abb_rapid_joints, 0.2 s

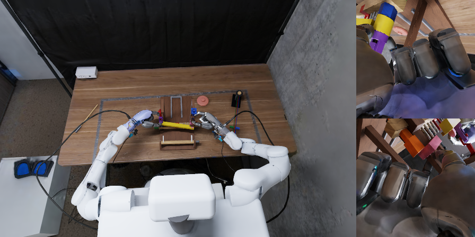R joints -2 -60 -111 -77 29 53 -31, 516 -103 140, 3 94 -33, -100 3 1, 8, tips -55 -157 232, -54 -172 233, -27 -148 136, -6 -149 133, 15 -156 127. L joints 53 44 19 -94 11 -21 -19, 518 87 131, -8 -75 -66, 99 -11 1, 22, tips -52 157 227, -52 188 228, -23 156 128, -5 159 123, 14 165 116. Camera -113 17 1304, 48 -2 -87, -4 -100 0
T_ROB_R: MoveAbsJ [-2.5,-59.6,-110.7,-76.8,29.0,53.1,-31.0], vmax, fine, tool0;
T_ROB_R: g_MoveTo 8.3;
T_ROB_R: Set_thumb [-55.0,-157.3,232.4];
T_ROB_R: Set_index [-53.6,-171.8,232.5];
T_ROB_R: Set_middle [-27.1,-148.3,136.4];
T_ROB_R: Set_ring [-5.8,-149.4,133.4];
T_ROB_R: Set_little [15.1,-155.8,127.4];
T_ROB_L: MoveAbsJ [52.8,43.7,18.9,-94.4,10.9,-20.6,-18.7], vmax, fine, tool0;
T_ROB_L: g_MoveTo 21.7;
T_ROB_L: Set_thumb [-52.1,156.8,227.4];
T_ROB_L: Set_index [-52.5,187.9,228.4];
T_ROB_L: Set_middle [-22.9,156.3,128.2];
T_ROB_L: Set_ring [-4.6,158.9,123.4];
T_ROB_L: Set_little [13.6,165.1,116.2];

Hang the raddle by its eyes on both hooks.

T_ROB_R: MoveAbsJ [-2.5,-59.3,-110.7,-76.1,29.3,53.4,-30.7], vmax, fine, tool0;
T_ROB_R: g_MoveTo 0.0;
T_ROB_R: Set_thumb [-55.1,-157.1,232.5];
T_ROB_R: Set_middle [-27.1,-148.2,136.5];
T_ROB_L: MoveAbsJ [52.5,43.4,19.1,-94.1,11.0,-20.5,-18.7], vmax, fine, tool0;
T_ROB_L: g_MoveTo 0.0;
T_ROB_L: Set_thumb [-52.2,156.8,227.4];
T_ROB_L: Set_ring [-4.5,158.7,123.6];
